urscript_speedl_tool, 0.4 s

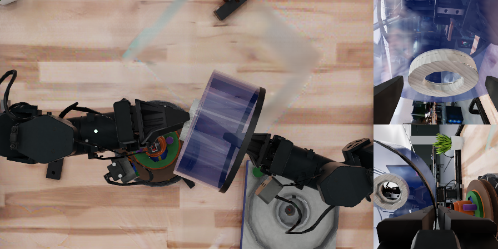R 76 680 -21, -93 5 37, 4 100 -2, 2. L -6 603 8, 99 2 15, 0 100 -10, 79. Camera 856, 0 100 0, 100 0 0

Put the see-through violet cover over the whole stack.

speedl(in_tool([0.000, 0.000, 0.000, 0.00, 0.00, 0.00]), a=5) # right
rq_move(255) # right
speedl(in_tool([-0.001, -0.001, 0.007, 0.01, 0.00, 0.00]), a=5) # left
rq_move(131) # left
